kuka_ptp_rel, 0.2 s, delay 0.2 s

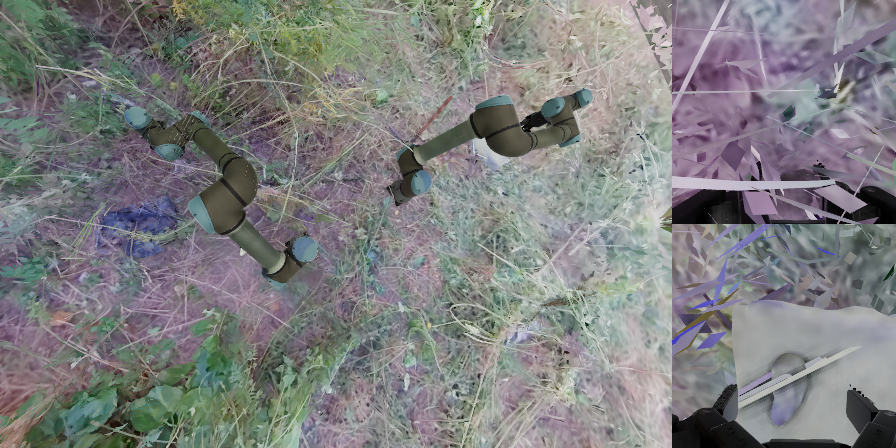R joints -12 -69 71 -93 -90 -126, -8 -1007 289, 0 0 -100, -41 91 0, 88. L joints 103 -42 69 -116 -90 -143, 711 652 21, -1 0 -100, -40 -92 0, 42. Camera 64 443 1243, -3 -26 -97, -48 -84 24

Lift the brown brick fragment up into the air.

L: PTP_REL {A1 0.03, A2 -0.79, A3 -0.54, A4 1.34, A5 0.00, A6 0.04}
L: GRIP(2.4)
